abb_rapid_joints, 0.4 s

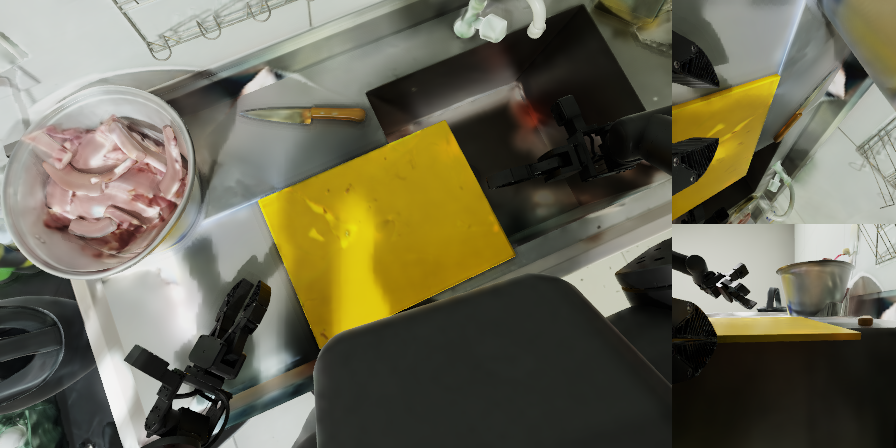R joints -6 -64 41 -61 -72 44 89, 224 -344 9, 15 98 -14, -2 -14 -99, 0. L joints 62 21 19 -133 52 24 -37, 213 174 68, 65 -70 -30, -34 -62 70, 46. Camera 159 34 780, 14 -6 -99, -39 -92 0
T_ROB_R: MoveAbsJ [-5.8,-64.5,41.1,-60.8,-72.4,43.7,89.1], vmax, fine, tool0;
T_ROB_R: g_MoveTo 0.0;
T_ROB_L: MoveAbsJ [61.5,21.3,19.2,-133.1,51.7,23.6,-36.6], vmax, fine, tool0;
T_ROB_L: g_MoveTo 45.6;

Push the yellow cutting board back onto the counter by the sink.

T_ROB_R: MoveAbsJ [-5.0,-64.9,40.7,-62.9,-73.4,43.7,86.5], vmax, fine, tool0;
T_ROB_L: g_MoveTo 44.2;
